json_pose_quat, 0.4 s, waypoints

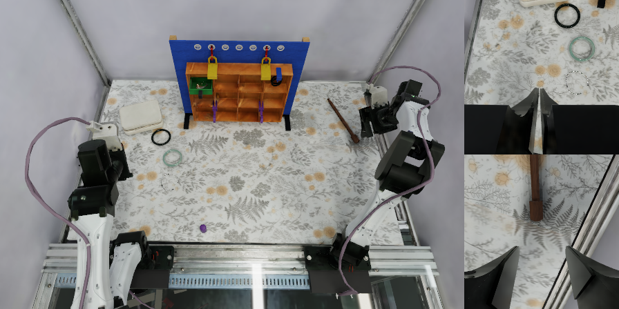R 426 -473 100, 45 13 -88, 31 -95 2, 57. L 227 343 227, 81 13 -56, 15 -99 -2, 4. Camera -176 25 981, 50 0 -87, 0 -100 0
{"right": {"position": [0.426, -0.473, 0.100], "rotation": [0.029, -0.958, -0.156, -0.241], "gripper": 0.057}, "left": {"position": [0.227, 0.343, 0.227], "rotation": [0.042, -0.882, -0.063, -0.465], "gripper": 0.004}}

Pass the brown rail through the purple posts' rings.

{"right": {"position": [0.424, -0.464, 0.074], "rotation": [0.043, -0.958, -0.157, -0.238]}, "left": {"position": [0.228, 0.343, 0.227], "gripper": 0.003}}
